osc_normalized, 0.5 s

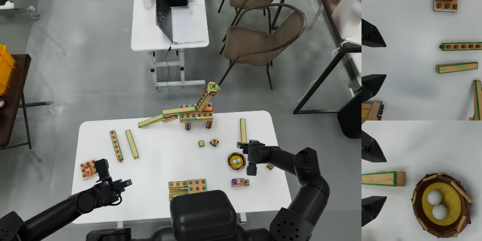R 523 -347 72, 50 -7 -86, 14 99 0, 58. L 308 303 233, 32 -9 -94, 24 -95 18, 47. Camera 7 38 1464, 45 -2 -89, -7 -100 -1

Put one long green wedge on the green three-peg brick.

[0.120, -0.025, -0.176, 0.000, 0.000, 0.000, -0.11, 0.000, 0.000, 0.000, 0.000, 0.000, 0.000, 0.08]
